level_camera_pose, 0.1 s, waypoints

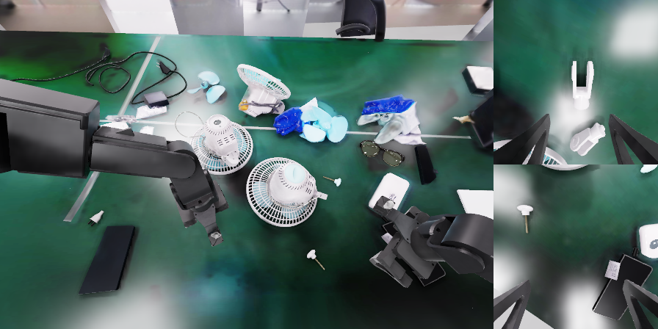R 298 501 91, -14 98 16, 72 0 70, 99. L -112 553 180, -1 100 0, -90 -1 -44, 61. Base. Camera 633, -1 86 51, 100 1 0
R575625273486598516572500570099 L472638295499600500410499456061 B500500500

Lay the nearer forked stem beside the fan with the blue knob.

R575625273485598514572501570100 L472638295499600501410499456062 B499500500
